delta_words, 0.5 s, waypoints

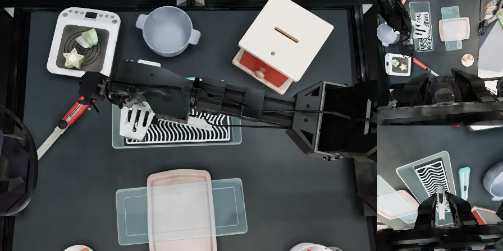R -81 623 131, 3 100 -1, 21 0 98, 20. L -250 415 22, 41 91 0, 2 -1 -100, 54. Camera 697, -1 99 16, 100 1 0

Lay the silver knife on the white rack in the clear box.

R left 9 up 10 away 1 tipaway 1 cw 1 tipleft 2 close 20 L left 1 tipaway 0
